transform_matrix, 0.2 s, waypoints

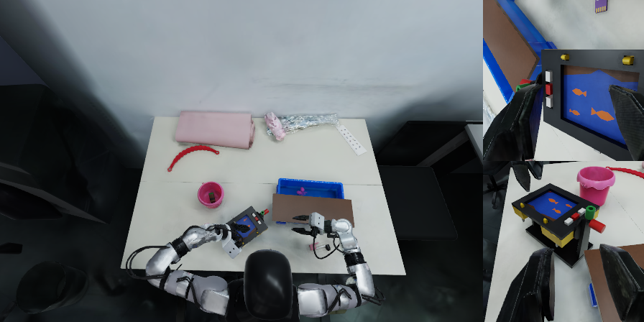R 251 -134 198, 14 93 -34, 99 -15 0, 37. L 216 62 166, 15 -69 -71, -44 59 -67, 53. Camera 15 51 1146, 47 3 -88, 4 -100 -1
right matrix: 0.051 0.989 0.139 0.251 0.336 -0.148 0.930 -0.134 0.940 -0.001 -0.340 0.198; gripper: 0.037
left matrix: -0.884 -0.443 0.148 0.216 -0.412 0.593 -0.692 0.062 0.219 -0.673 -0.707 0.166; gripper: 0.053

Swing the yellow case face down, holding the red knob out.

right gripper: 0.038
left matrix: -0.786 -0.599 0.152 0.217 -0.490 0.455 -0.744 0.070 0.377 -0.659 -0.651 0.169; gripper: 0.054
